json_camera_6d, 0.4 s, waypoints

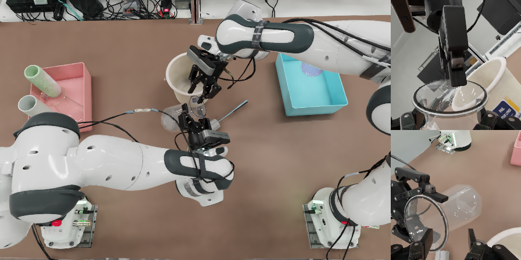R 1 -127 912, -45 70 56, -59 -70 40, 52. L -13 -84 913, -19 -92 35, 70 12 70, 70. Camera 1057, -2 -35 -94
{"right": {"position": [0.001, -0.127, 0.912], "rotation": [-0.670, 0.145, -0.728, -0.587, -0.703, 0.401], "gripper": 0.052}, "left": {"position": [-0.013, -0.084, 0.913], "rotation": [0.684, -0.379, -0.623, 0.703, 0.117, 0.701], "gripper": 0.070}}

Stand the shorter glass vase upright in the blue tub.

{"right": {"position": [-0.007, -0.123, 0.902], "rotation": [-0.650, 0.108, -0.752, -0.582, -0.708, 0.401], "gripper": 0.052}, "left": {"position": [-0.013, -0.084, 0.913], "rotation": [0.684, -0.379, -0.623, 0.703, 0.118, 0.701], "gripper": 0.029}}
